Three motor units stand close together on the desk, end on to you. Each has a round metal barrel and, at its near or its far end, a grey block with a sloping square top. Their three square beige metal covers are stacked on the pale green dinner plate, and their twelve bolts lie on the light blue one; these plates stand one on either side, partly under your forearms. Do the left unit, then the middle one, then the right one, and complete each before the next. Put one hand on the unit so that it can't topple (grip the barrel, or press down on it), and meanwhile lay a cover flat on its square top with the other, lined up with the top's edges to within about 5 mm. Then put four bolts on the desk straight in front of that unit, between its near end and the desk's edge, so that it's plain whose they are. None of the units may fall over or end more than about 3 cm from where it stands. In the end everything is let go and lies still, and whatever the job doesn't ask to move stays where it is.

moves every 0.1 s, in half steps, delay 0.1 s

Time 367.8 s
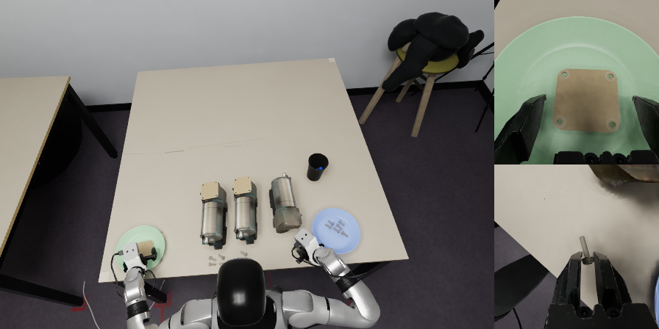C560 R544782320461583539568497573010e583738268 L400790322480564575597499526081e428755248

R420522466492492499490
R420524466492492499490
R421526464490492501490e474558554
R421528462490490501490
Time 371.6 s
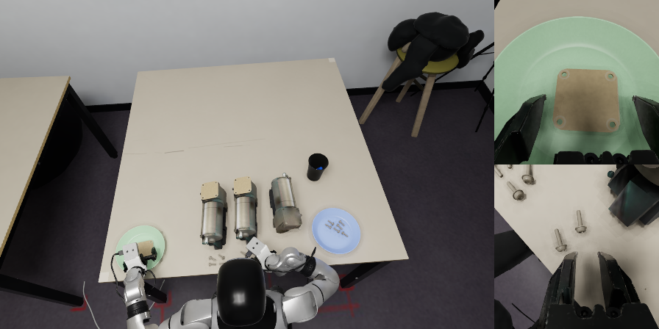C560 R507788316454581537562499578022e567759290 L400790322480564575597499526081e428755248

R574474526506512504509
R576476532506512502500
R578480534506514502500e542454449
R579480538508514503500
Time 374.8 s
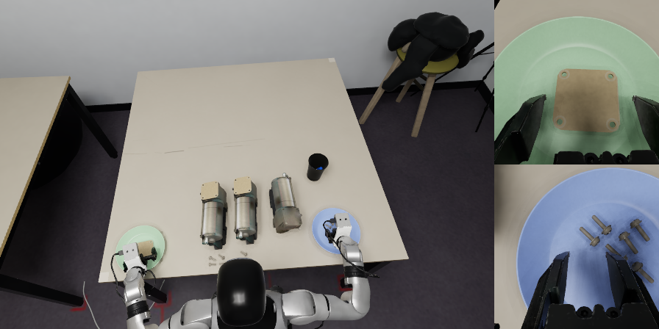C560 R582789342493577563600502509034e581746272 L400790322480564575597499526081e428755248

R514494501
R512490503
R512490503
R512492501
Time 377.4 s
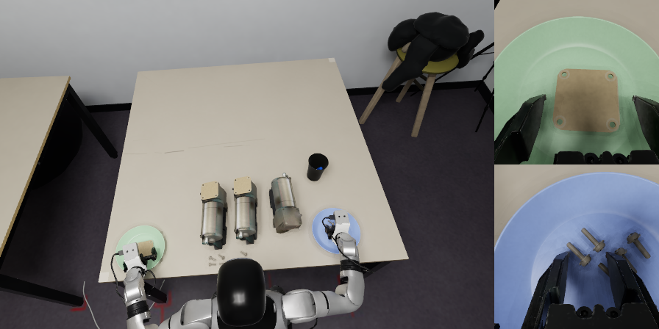C560 R584795348496577564600499507034e579749277 L400790322480564575597499526081e428755248

R496504500
R496502500
hold
R498500500498500502466
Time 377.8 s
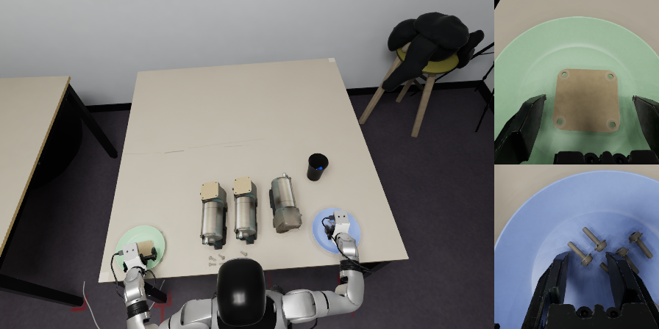C560 R584795348495577564600500507034e579750277 L400790322480564575597499526081e428755248

R498500500498500500466
R500502500498502500480
R502504496498502500490
R500504496498502500490
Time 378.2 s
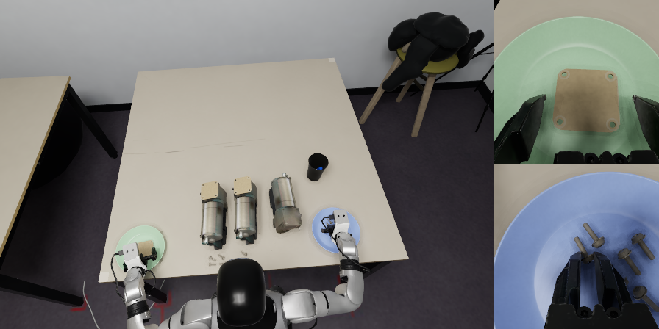C560 R583795348495577564600500508011e579749278 L400790322480564575597499526081e428755248

R500504496498502500490
R500492496
R500480496
R500450498
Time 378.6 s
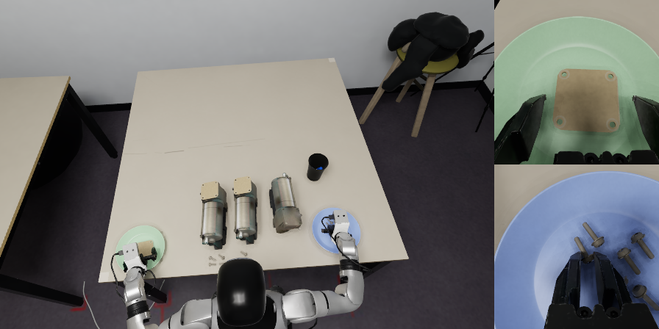C560 R584795347496578562600500507011e579748278 L400790322480564575597499526081e428755248

R498422506
R495438508
R494468506
R496486506
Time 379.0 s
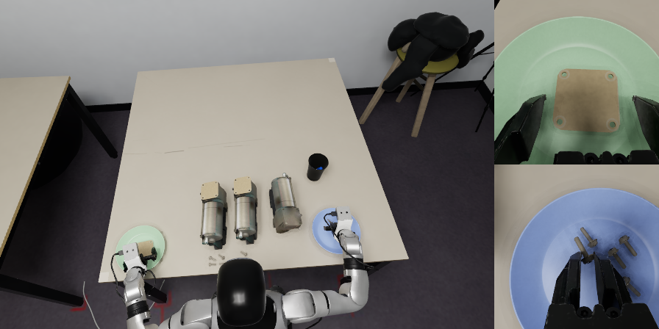C560 R584787347496579562600500507011e581745277 L400790322480564575597499526081e428755248

R497488508
R497488508
R499488508
R498490506
R498492506
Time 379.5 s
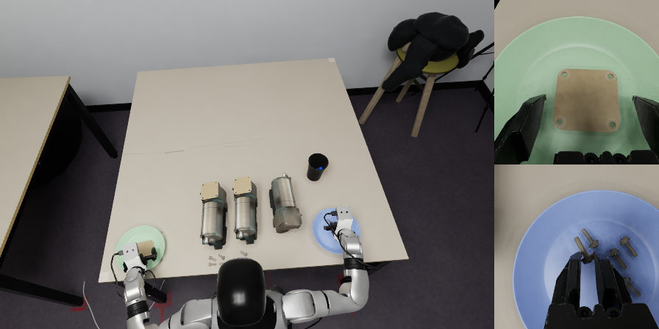C560 R584786347496578562600500507011e581745277 L400790322480564575597499526081e428755248

R500496504
hold
hold
hold
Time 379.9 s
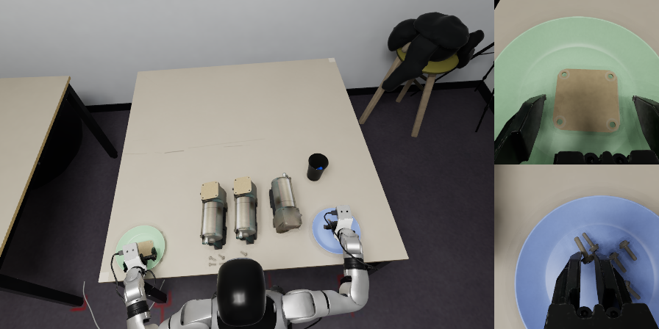C560 R584785348496577563600500507011e581744277 L400790322480564575597499526081e428755248

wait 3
R481488486500486500490
R460476473498472500490
R441472463498466500490
R429474462500468502490
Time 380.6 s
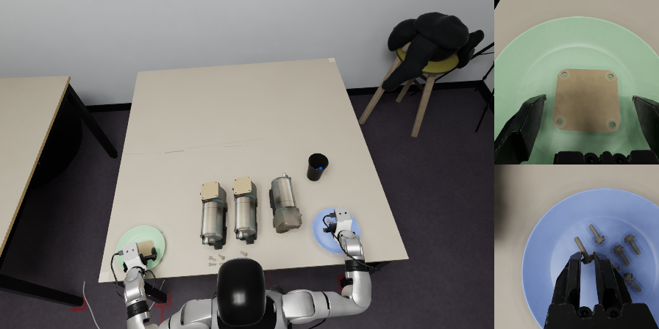C560 R579783344490579561598499519011e582742274 L400790322480564575597499526081e428755248

R425482458500470502490
R427484460500472502490
R429486462500474500490
R429490462500474500490
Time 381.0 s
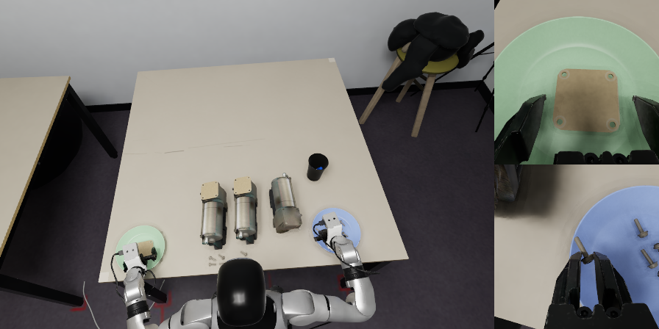C560 R568781337480579558594500534011e583740270 L400790322480564575597499526081e428755248

R429496462498476500490
R427500462498478500490
R427504462498480502490
R425506462498480502490
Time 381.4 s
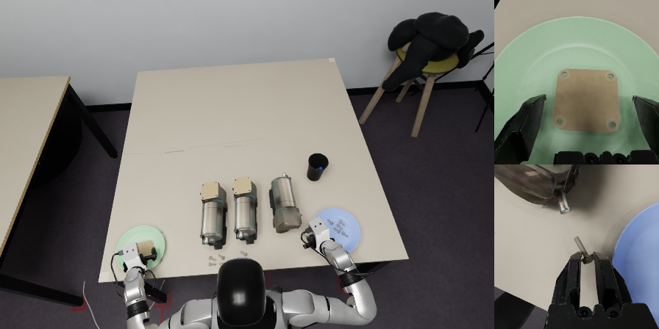C560 R556780331472580554588498548011e583740268 L400790322480564575597499526081e428755248

R425510464496480502490
R423514462494482502490
R425520464494484500490
R423524462492484501490
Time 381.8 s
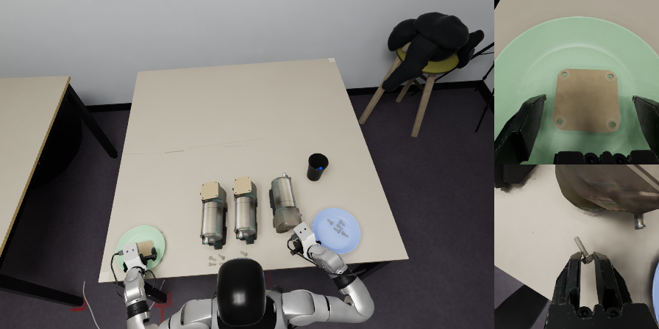C560 R541780326466579551581497559011e582743271 L400790322480564575597499526081e428755248

R423528464492484501490
R422530466490484501490
R422532468492484499490
R424536468490486499490
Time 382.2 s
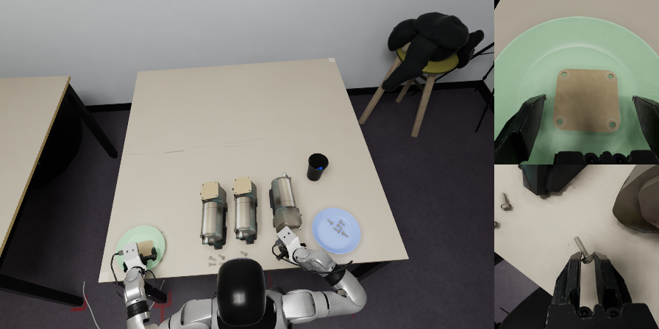C560 R528782324461579548575497566011e579749279 L400790322480564575597499526081e428755248

R424540470490486499490
R430538474490486499490
R455532480492490497490
R463530485492492497490
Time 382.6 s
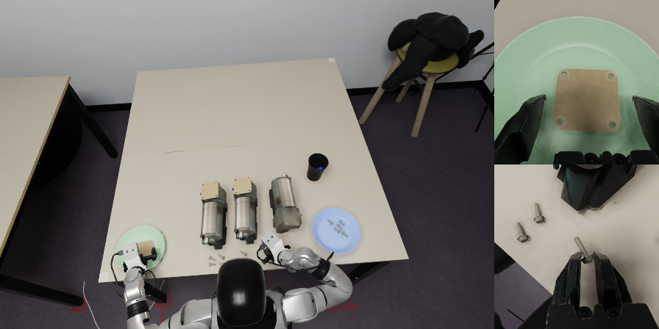C560 R516787321457580543570499571011e572755286 L400790322480564575597499526081e428755248

R465526491496492498490
R462524495498492498490
R470522496498494498490
R480516494
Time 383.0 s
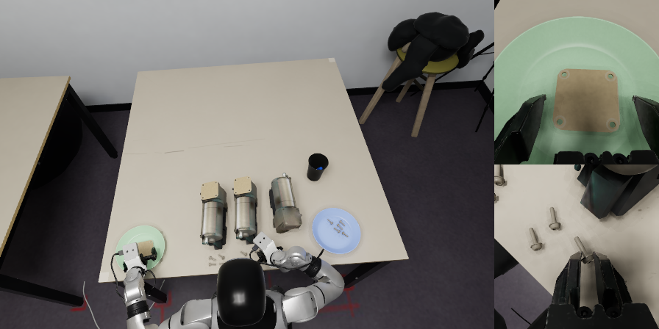C560 R511790320456581540568500574011e569758289 L400790322480564575597499526081e428755248

R484514497
R486514499
R484514501
R484514499
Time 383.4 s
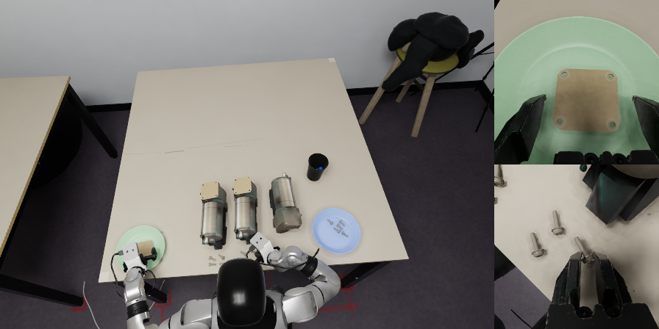C560 R509792321457581539568500574011e566760289 L400790322480564575597499526081e428755248

R480514498
R480512498500496502490
R484508499500496502514
R490504497500496500509
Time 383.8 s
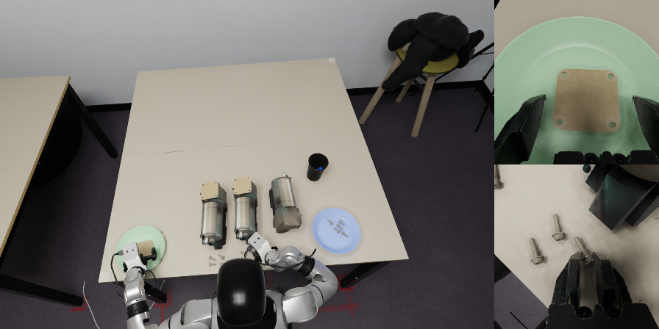C560 R507795322457581539567500574012e565761290 L400790322480564575597499526081e428755248

R490502495500496502506
R491500493
R491500493
R492500493
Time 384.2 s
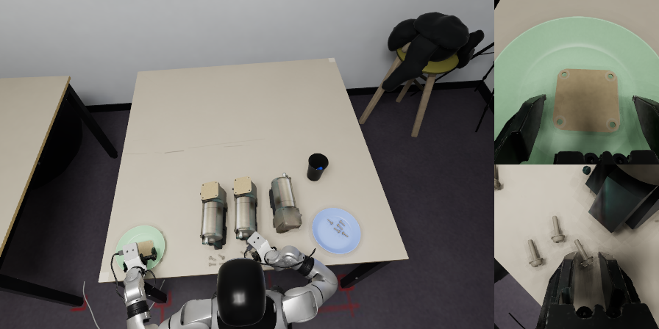C560 R506795322456581539567500574020e564762290 L400790322480564575597499526081e428755248

R494500494
R496500496
hold
hold
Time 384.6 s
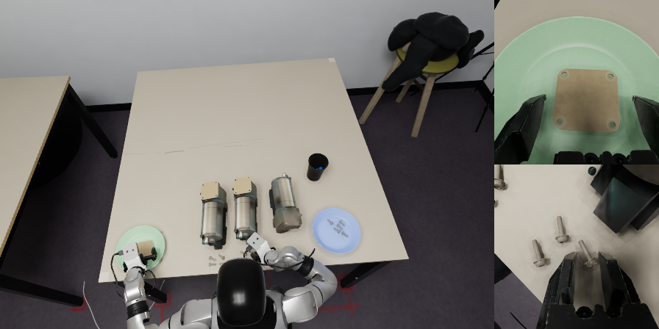C560 R506795321456581539566500575020e565761290 L400790322480564575597499526081e428755248

hold
R522486496502498502500
R547472494504498504500
R564464501508500507500
R566462507509502509500
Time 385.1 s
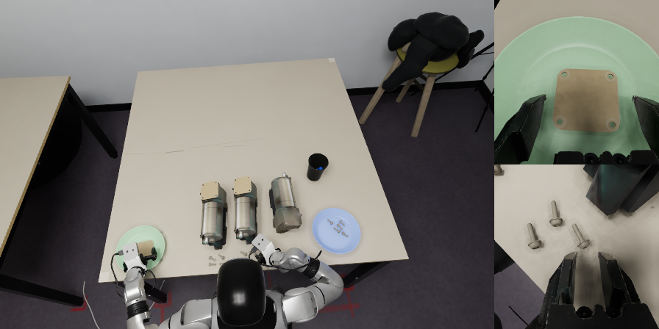C560 R513793319455581538565501576020e571757285 L400790322480564575597499526081e428755248

R569466513511502509515
R571466518511502511515
R571466522513502509509
R572466528513504509500
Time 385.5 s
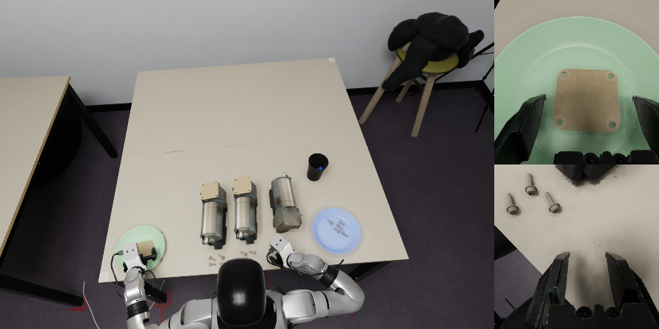C560 R527789319453578540567502574034e580746274 L400790322480564575597499526081e428755248

R574468532513506507500
R578470534514506505500
R582472534514508503500
R584474535512508501500
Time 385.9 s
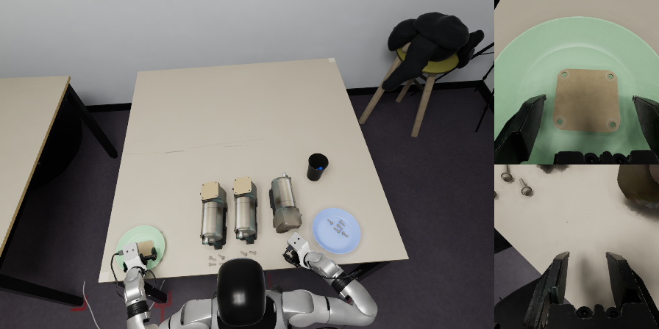C560 R539787321451576544569503572034e583738267 L400790322480564575597499526081e428755248

R586476533510510499500
R588478533508510499500
R590482529506512498500
R590486529506514498500
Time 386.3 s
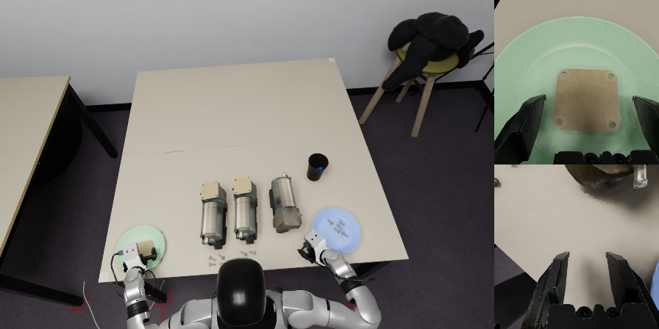C560 R553785325453574548573502568034e584735262 L400790322480564575597499526081e428755248

R590490527504516496500
R590492525502516496500
R592494525500516496500
R592494525500518496500
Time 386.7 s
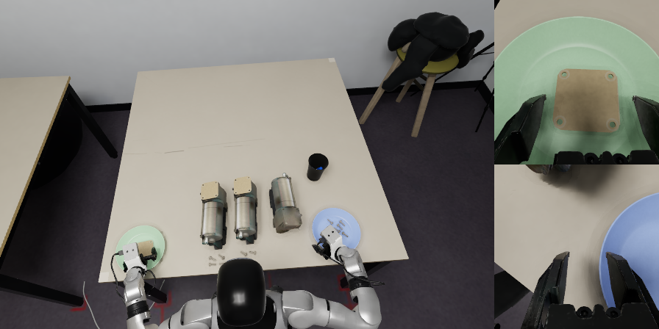C560 R568783329458573553579501561034e584736263 L400790322480564575597499526081e428755248

R592500523498518496500
R593504521496520494500
R565502513496514494500
R560506509494514496500
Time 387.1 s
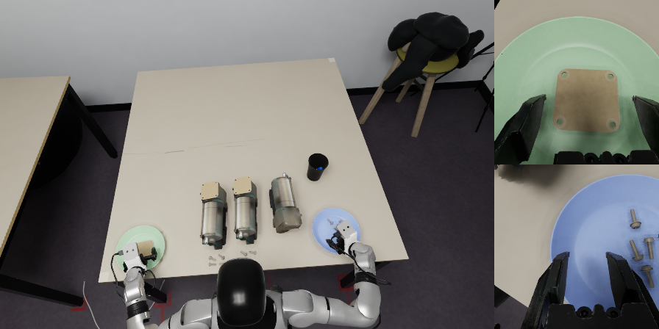C560 R580784333463574556584501555034e584737267 L400790322480564575597499526081e428755248

R557504511496514496500
R563504515498516496500
R546506504496510496500
R538508501496510496500
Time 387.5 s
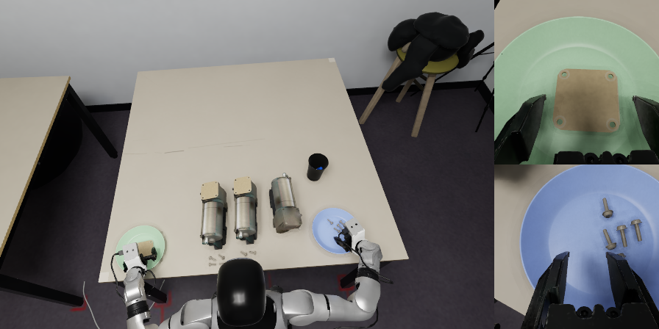C560 R588785336467575557587501549034e583739271 L400790322480564575597499526081e428755248

R534508503498510496500
R534506507500510498500
R530504504500508498500
R530502502498508498500
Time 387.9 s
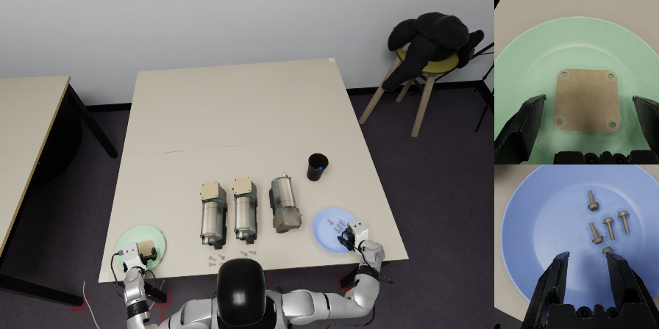C560 R591787336469576557589501546034e583740274 L400790322480564575597499526081e428755248

R528502502498508496500
R528502502500508496500
R526504502500508498500
R520500502
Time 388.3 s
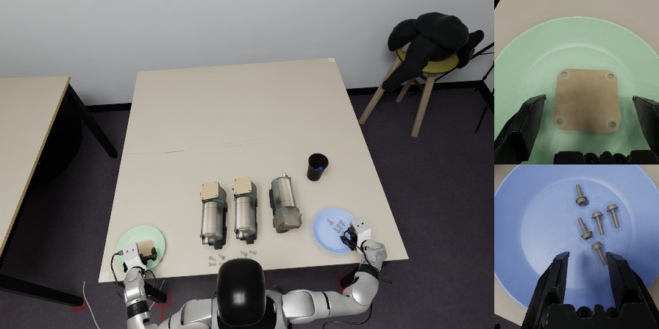C560 R595789337471576558590502543034e582741276 L400790322480564575597499526081e428755248

R516496499
R512494497
R510494499
R510494499
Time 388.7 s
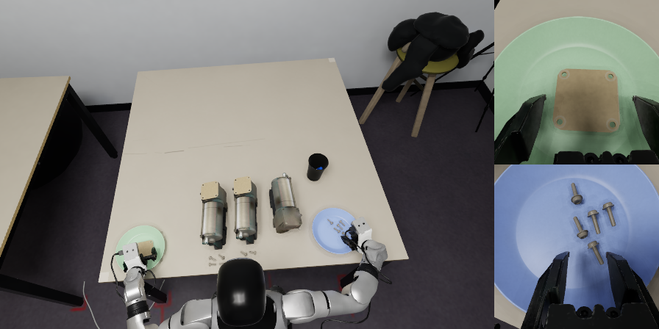C560 R595789337472577558591502542034e582742277 L400790322480564575597499526081e428755248

R510494501
R510494501
R508494501
R504496502
R500496502
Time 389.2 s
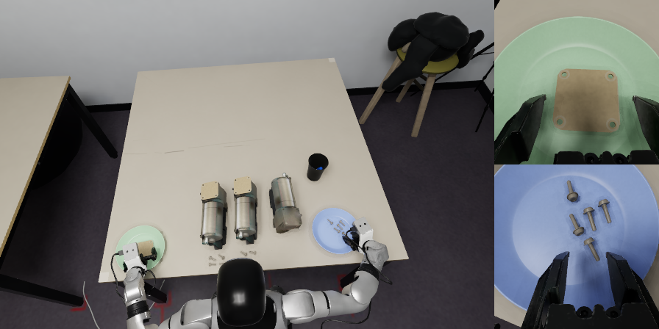C560 R597789337473577558591501541034e582742277 L400790322480564575597499526081e428755248

hold
hold
hold
hold
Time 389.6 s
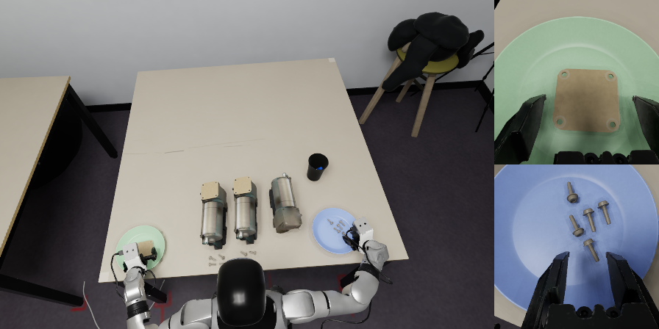C560 R596788337473577558591501541034e582742277 L400790322480564575597499526081e428755248

R495510516
R489522533
R492536525
R498546504494500498500
R500538494494498498500
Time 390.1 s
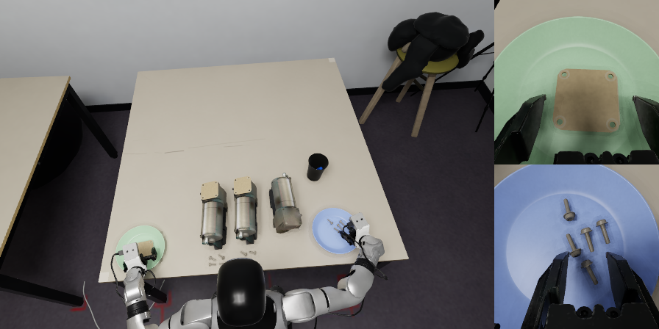C560 R595792342473576560592501540034e580744282 L400790322480564575597499526081e428755248

R500528496
R500516496
R498512496
R496506498498498500466
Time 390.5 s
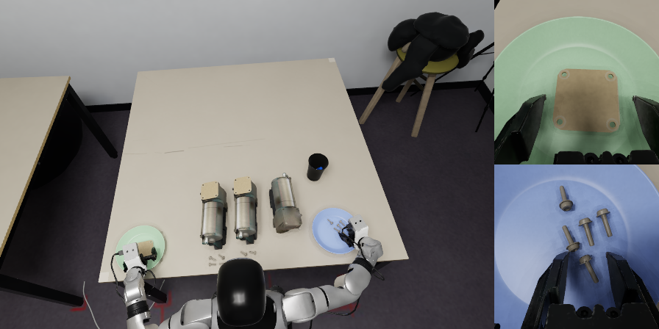C560 R595795342473576559591500541034e578746284 L400790322480564575597499526081e428755248

R494506500498498500466
R494506500498498500480
R494506500498498500490
R496504498498498500490
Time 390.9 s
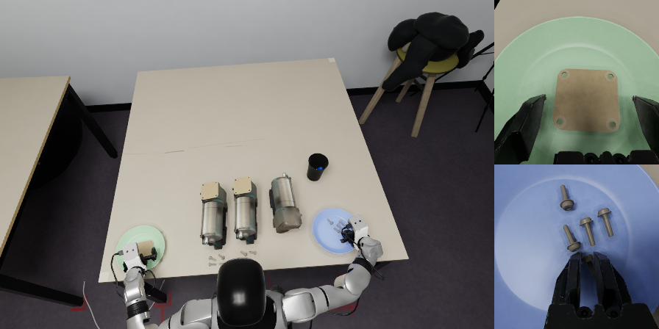C560 R595795342473576559591500541010e578746284 L400790322480564575597499526081e428755248

R496504498498500500490
R498492498
R498480498
R500452500
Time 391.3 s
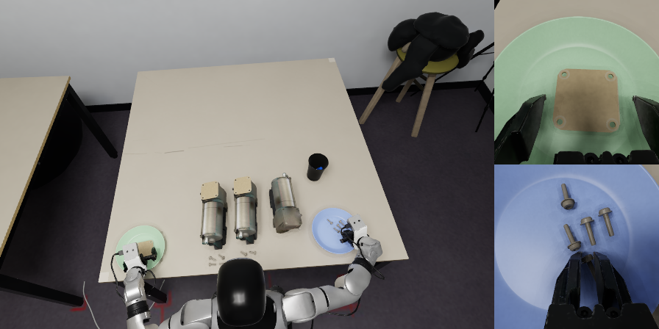C560 R595795341474578557591500542010e579745283 L400790322480564575597499526081e428755248

R500422506
R497438510506500502490
R493468509506500504490
R495488508506500504490
